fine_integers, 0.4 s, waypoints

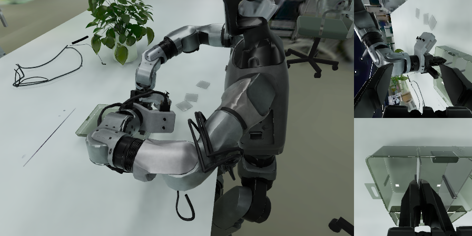R 315 -27 49, 16 0 -99, -2 100 -1, 1. L 237 80 195, -2 -93 -37, 5 37 -93, 66. Camera 48 526 563, 19 -73 -65, -97 -25 0
31472,-2703,4874,-264,29814,-85,86,23669,7989,19541,771,25908,-17520,6644

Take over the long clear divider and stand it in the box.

31655,-2661,4820,-384,29836,-91,0,23673,7938,19609,662,25905,-17547,6780
